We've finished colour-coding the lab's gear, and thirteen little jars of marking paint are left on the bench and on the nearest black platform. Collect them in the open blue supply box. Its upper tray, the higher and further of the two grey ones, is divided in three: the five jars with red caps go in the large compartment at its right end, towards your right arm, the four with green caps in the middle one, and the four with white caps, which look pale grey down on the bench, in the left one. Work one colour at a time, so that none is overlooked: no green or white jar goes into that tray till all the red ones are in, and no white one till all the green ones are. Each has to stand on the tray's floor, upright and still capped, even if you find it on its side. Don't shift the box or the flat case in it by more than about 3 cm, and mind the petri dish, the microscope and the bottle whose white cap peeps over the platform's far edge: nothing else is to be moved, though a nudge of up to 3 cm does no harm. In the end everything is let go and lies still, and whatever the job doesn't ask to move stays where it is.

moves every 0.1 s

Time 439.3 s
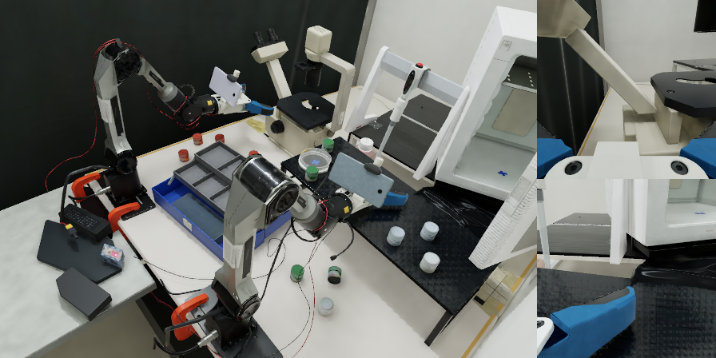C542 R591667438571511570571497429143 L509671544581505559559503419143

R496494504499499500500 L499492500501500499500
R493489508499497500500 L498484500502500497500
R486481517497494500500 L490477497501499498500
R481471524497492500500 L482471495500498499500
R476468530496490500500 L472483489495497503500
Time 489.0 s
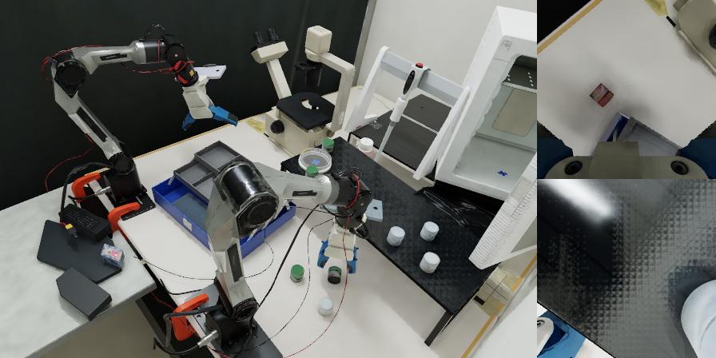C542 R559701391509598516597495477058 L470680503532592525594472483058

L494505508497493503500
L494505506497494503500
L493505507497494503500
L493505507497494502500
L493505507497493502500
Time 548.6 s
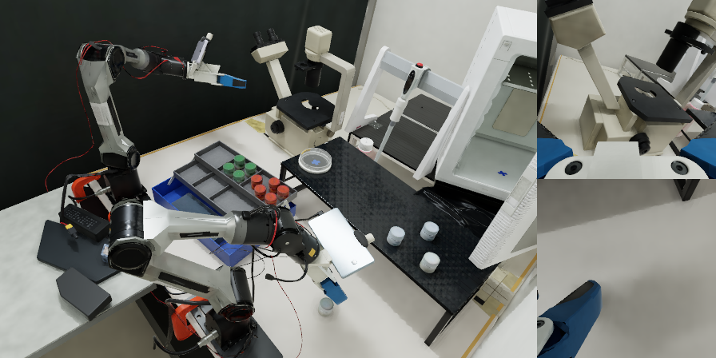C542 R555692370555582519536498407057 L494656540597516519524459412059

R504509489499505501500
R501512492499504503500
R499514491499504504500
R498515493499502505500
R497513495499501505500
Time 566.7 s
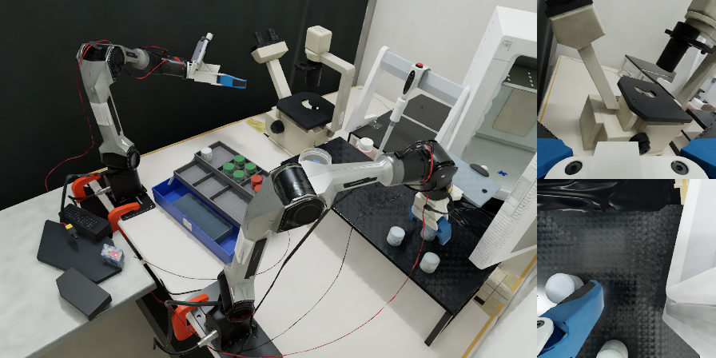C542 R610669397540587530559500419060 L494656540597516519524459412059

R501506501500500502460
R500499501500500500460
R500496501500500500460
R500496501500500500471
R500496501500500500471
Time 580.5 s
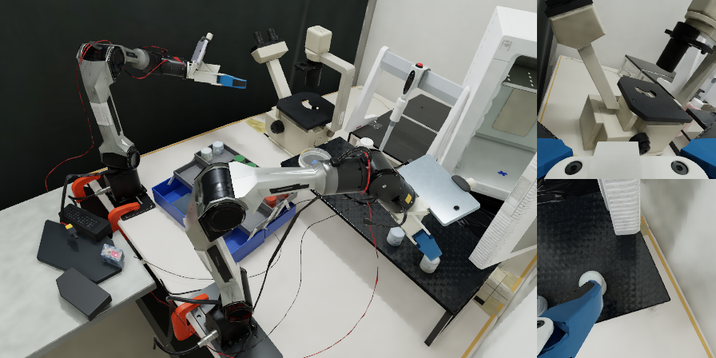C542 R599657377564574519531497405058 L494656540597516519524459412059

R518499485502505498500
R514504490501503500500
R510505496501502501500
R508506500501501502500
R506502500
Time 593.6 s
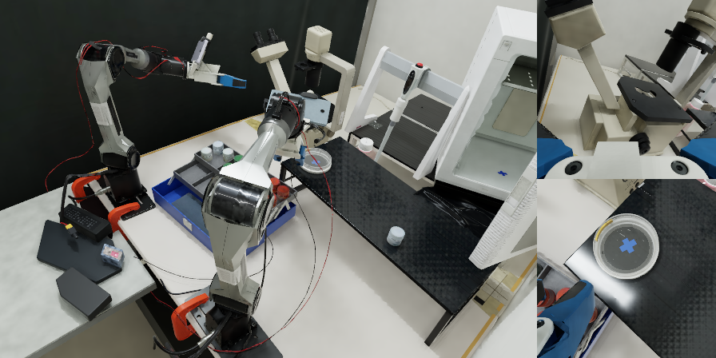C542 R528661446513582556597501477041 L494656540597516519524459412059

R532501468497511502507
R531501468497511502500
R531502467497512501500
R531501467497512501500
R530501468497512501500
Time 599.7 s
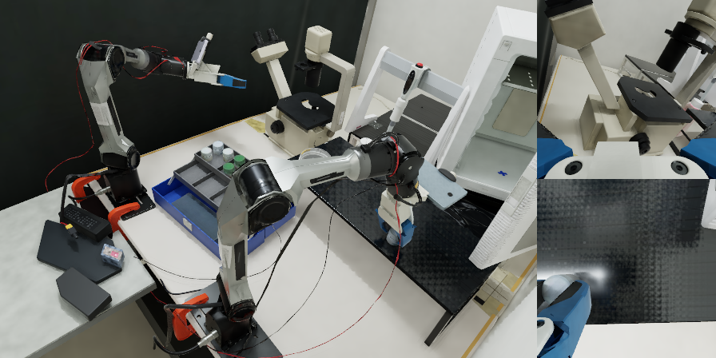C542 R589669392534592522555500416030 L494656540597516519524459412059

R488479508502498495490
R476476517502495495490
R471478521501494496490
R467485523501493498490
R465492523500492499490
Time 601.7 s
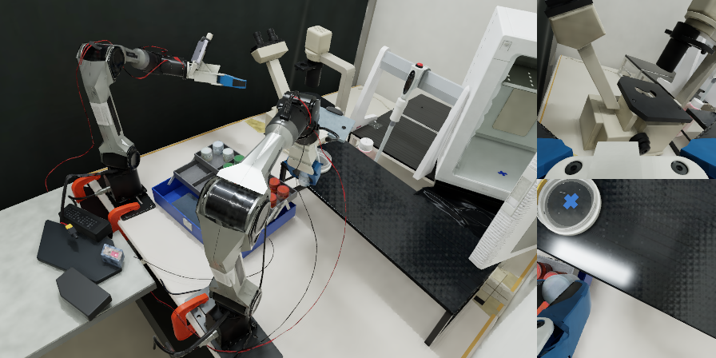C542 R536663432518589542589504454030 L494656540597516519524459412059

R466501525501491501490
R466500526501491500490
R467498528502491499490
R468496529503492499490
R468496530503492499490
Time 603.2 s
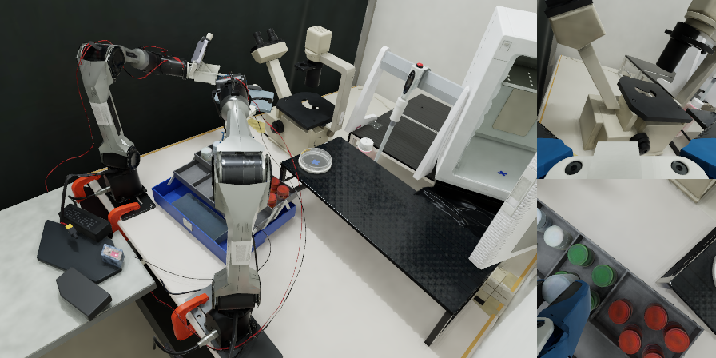C542 R491670462503589545599502489030 L494656540597516519524459412059

R465499527503495498490
R465502526504495498490
R465504526504495498490
R467506524503495498490
R478511518501497498490
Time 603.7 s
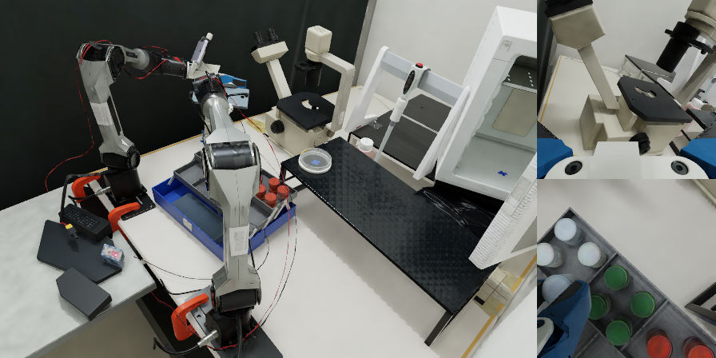C542 R477676470502589545600499497030 L494656540597516519524459412059

R488513512499499498490
R495513508499500499490
R497505506
R498502505500500499490
R499503504
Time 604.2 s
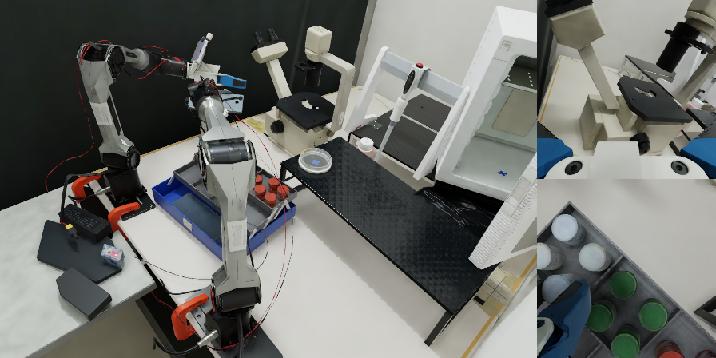C542 R475682472503591542600498498030 L494656540597516519524459412059

R499504504500500499490
R499501503
R499501503500500499490
R499501503
R499501503
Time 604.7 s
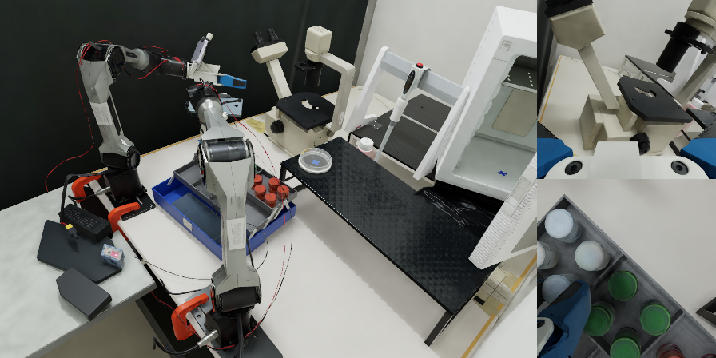C542 R475686472503592539600497498030 L494656540597516519524459412059

R499500503500500499490
R499501503
R499500502
hold
hold
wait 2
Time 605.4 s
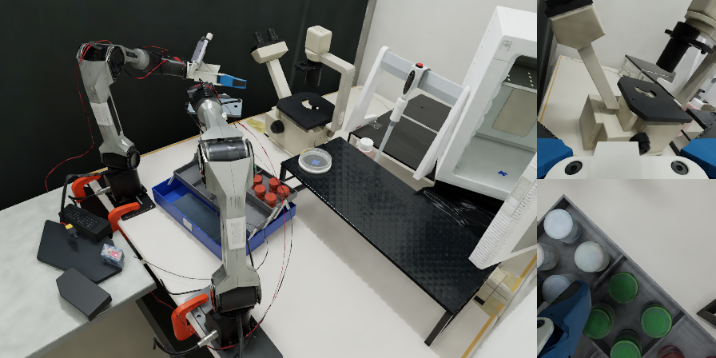C542 R475686472504592539600497498030 L494656540597516519524459412059

hold
hold
hold
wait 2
R500500500500500500514
R500500500500500500511
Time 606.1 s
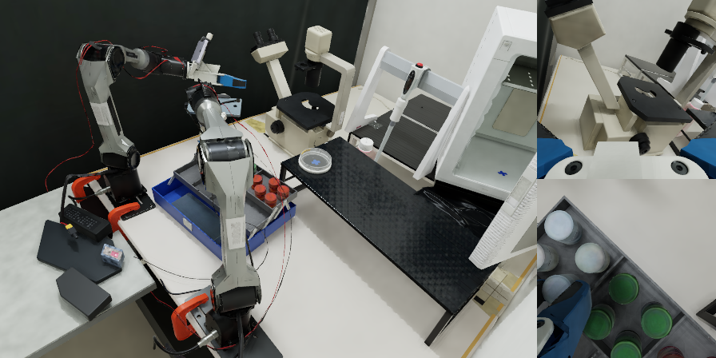C542 R475686472504592540600496498035 L494656540597516519524459412059

R500500500500500500508
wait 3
R500492500501500501500
R500484501503500501500
R501472499505500501500
R502461496507500502500
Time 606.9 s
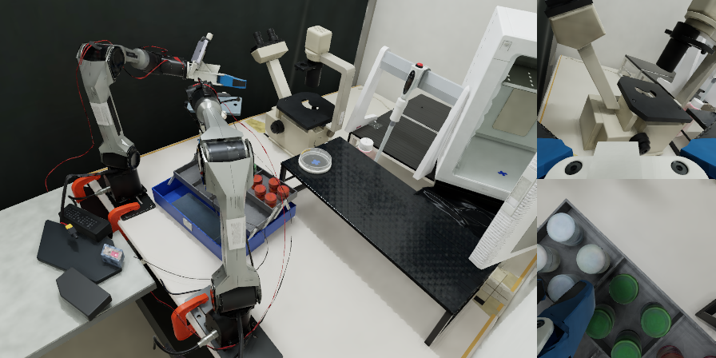C542 R475684472504591541600496498039 L494656540597516519524459412059

R502457492507500502512
R503460490506500501512
R503469489504500501511
R503474489503500500507
R503478491503500500507
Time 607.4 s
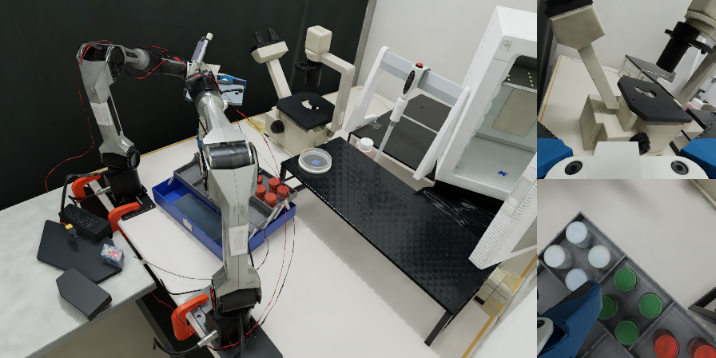C542 R475672470503588547600498498058 L494656540597516519524459412059

R503481492
R503483493
R504485493502500500500
R503485494
R503485494503500500500
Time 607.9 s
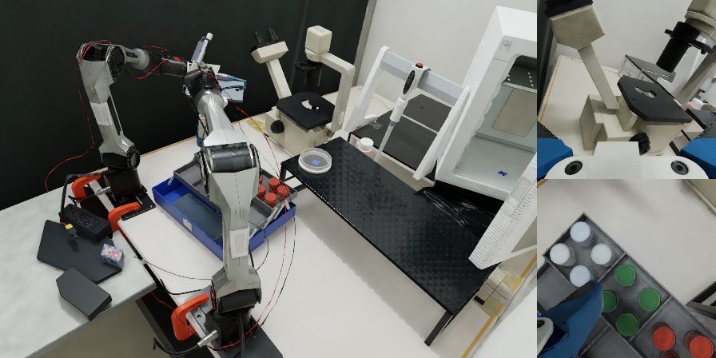C542 R475668468502588548600499497061 L494656540597516519524459412059

R503487494
R503489494
R503493495
R503495496
R503495496
R503495496
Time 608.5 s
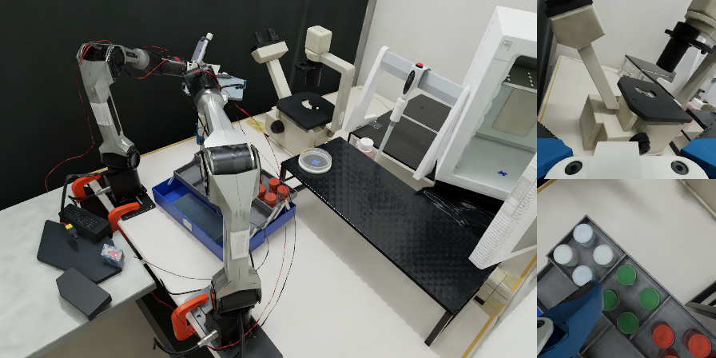C542 R475666467502587549600499498061 L494656540597516519524459412059

R503495496
R503496497
R502498498
R501499499
hold
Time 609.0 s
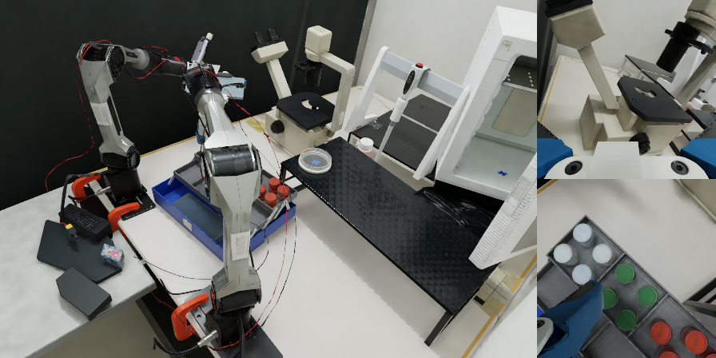C542 R476665467502587550600499497061 L494656540597516519524459412059

hold
hold
hold
hold
hold
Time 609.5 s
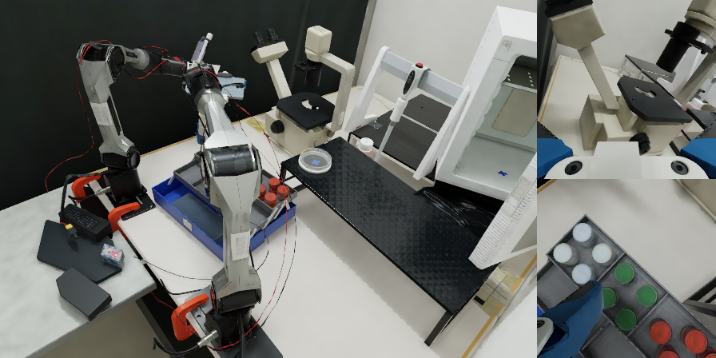C542 R476665467502587550600499497061 L494656540597516519524459412059

hold
hold
hold
hold
hold
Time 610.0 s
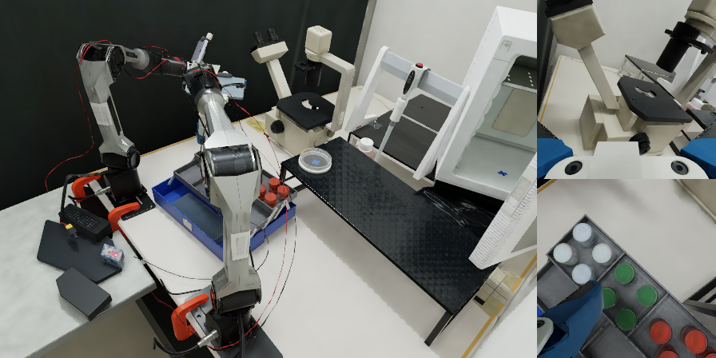C542 R476665467502587550600499497061 L494656540597516519524459412059

done
